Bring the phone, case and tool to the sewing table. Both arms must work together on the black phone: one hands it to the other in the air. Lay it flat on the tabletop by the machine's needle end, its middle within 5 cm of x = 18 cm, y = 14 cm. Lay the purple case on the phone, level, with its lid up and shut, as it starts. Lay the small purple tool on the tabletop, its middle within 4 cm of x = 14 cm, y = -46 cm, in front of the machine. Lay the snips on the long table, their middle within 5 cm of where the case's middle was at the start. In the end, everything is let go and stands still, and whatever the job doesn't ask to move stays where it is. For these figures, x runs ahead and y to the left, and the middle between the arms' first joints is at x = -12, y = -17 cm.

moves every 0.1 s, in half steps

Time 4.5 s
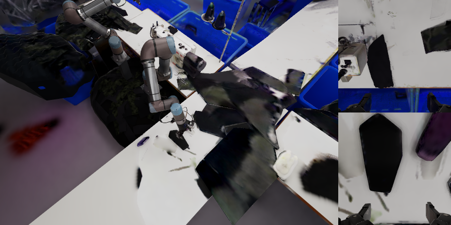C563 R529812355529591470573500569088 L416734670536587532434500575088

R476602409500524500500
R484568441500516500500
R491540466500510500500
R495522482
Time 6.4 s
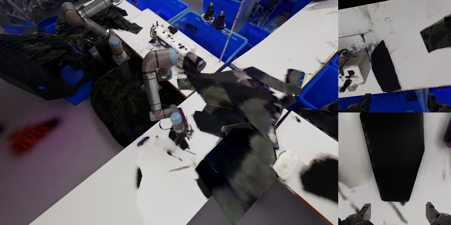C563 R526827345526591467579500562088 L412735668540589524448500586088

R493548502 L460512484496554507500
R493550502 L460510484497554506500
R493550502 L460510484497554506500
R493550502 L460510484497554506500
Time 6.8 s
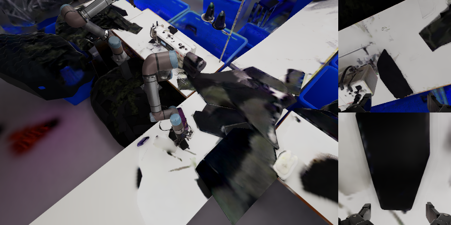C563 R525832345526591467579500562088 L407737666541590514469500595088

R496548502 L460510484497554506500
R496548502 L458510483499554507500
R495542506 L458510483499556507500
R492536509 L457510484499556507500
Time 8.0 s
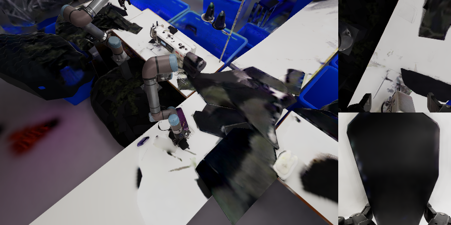C563 R522841349526591467579499562082 L392741661532594487537500593088

R496498502500500500460 L459510486503554506500
R497498500499500501460 L459510486503554506500
R497488500499500501460 L463508487503546506500
R500478500 L469508490503540506500
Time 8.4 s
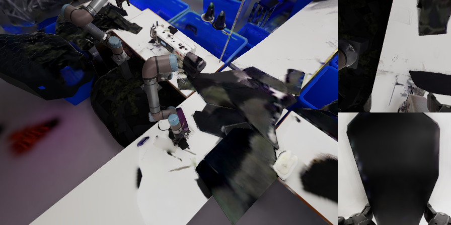C563 R522840349526591467579500562082 L387742659526595482556500583088

R500480500 L477504492502528504500
R501476501 L486502495501518501500
R501476501 L491500497501510501500
R501474501 L496500499
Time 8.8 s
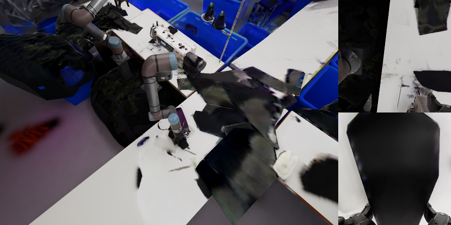C563 R522838349526591467579500562082 L385743658524595480564500577088

R503478500
R501478499
R501478499
R501478499
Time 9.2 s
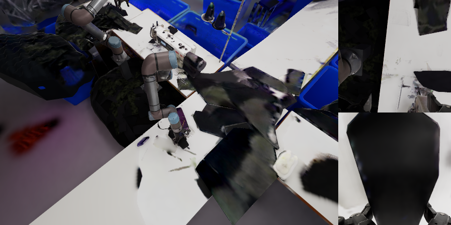C563 R522835349526591467579500562082 L385743658523595480564500577088

R501478499
R501480499
R503482497
R503484497
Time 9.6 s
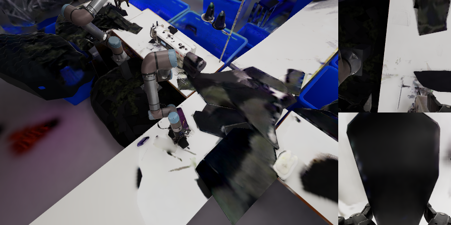C563 R522833349526591467579500562082 L385743658523595480564500576088

R503484497
R501486499
R501486499
R501488499
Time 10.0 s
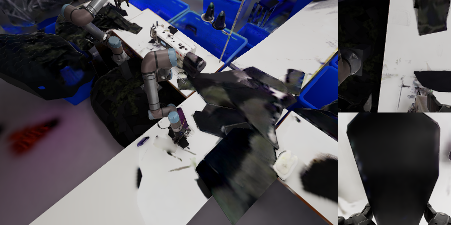C563 R522831349526591467579500562082 L385743658523595480564500577088

R501488499
R503490497
R503490497
R503492497
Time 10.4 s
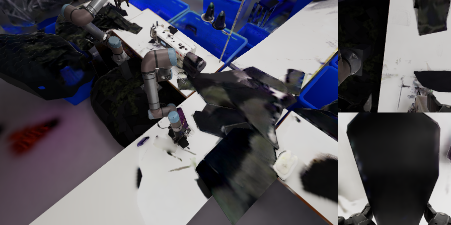C563 R522830349526591467579500562082 L385743658523595480564500577088

R501490499
R501490499
R501490499
R501490499
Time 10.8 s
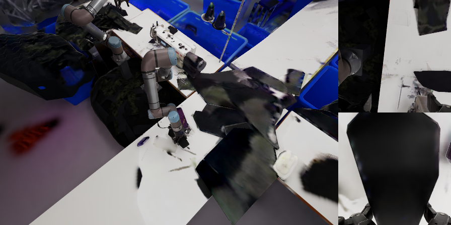C563 R522829349526591467579500562082 L385743658523595480564500577088

R503490497
R503490497
R503492497
R501494499
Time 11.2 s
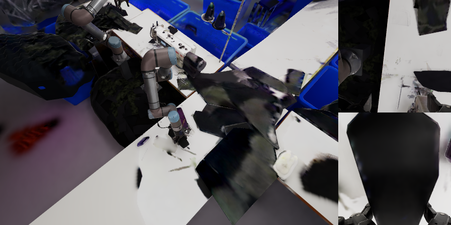C563 R522828349526591467579500562082 L385743658523595480564500577088

R501496499
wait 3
R507494504
R522478521500496500490
R547452547500490500490
R573422583500482500490
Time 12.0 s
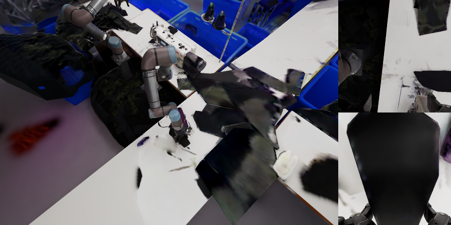C563 R525825351527591467577500563082 L385743658523595480564500577088

R600394624501476499490
R619366668501468499490
R596392643501474499490
R601376678500470500490
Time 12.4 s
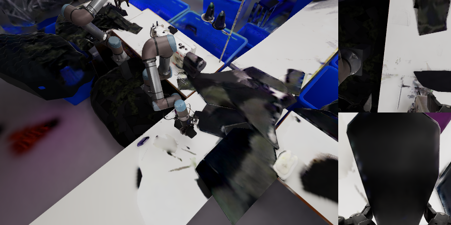C563 R536812365530590470571500570082 L385743658523595480564500577088

R601364716500466500490
R579390682500472500490
R579376726501466501490
R569368768501460501490
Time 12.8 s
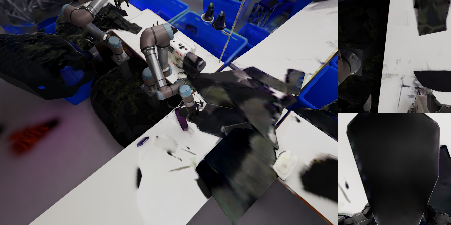C563 R548795391534590474560500580082 L385743658523595480564500577088

R550396723501468501490
R535388766500462500490
R518424699500472500490
R503416745500466500490
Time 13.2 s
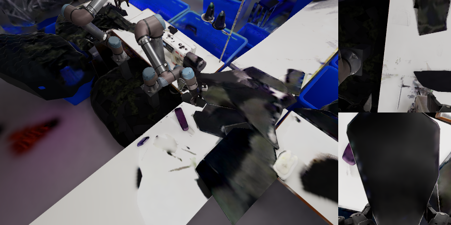C563 R554783417537590479549500587082 L385743658523595480564500577088

R479412785501458501490
R476432736501466501490
R450432769501460501490
R455456697501470501490
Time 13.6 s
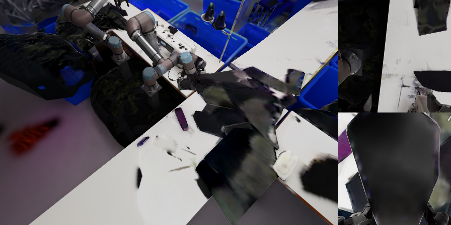C563 R552772450540590486533500594082 L385743658523595480564500577088

R429458727500466500490
R402464746500460500490
R415474701500468500490
R390482713501464501490
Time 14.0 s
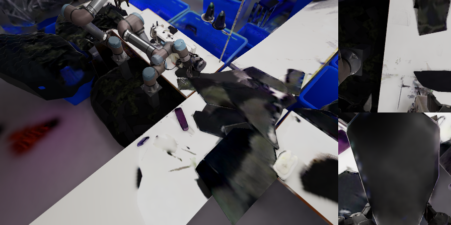C563 R542766477542590491519500598082 L385743658523595480564500577088

R373492710501462501490
R352500712501460501490
R380506662501468501490
R375512647500470500490
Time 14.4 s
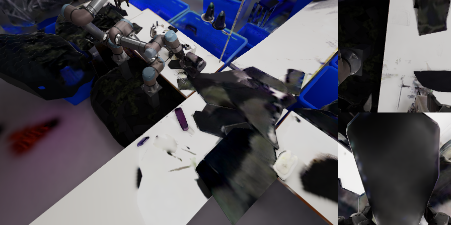C563 R527765501543590498504500600082 L385743658523595480564500577088

R381518627500472500490
R383522615500474500490
R395524596501476501490
R419520569501482501490
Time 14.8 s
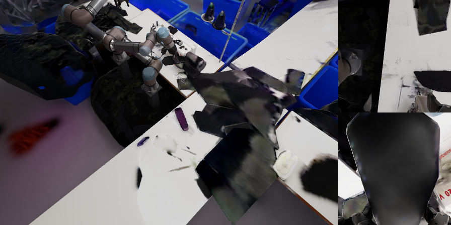C563 R514767515543590503493500600082 L385743658523595480564500577088

R448516544501488501490
R468512525501492501490
R485508513
R492506506
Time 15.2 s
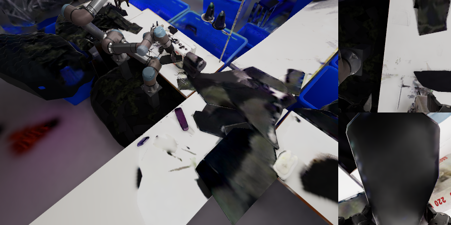C563 R509768519542590505489500599082 L385743658523595480564500577088

R497506503
R499506501
R500504500
hold
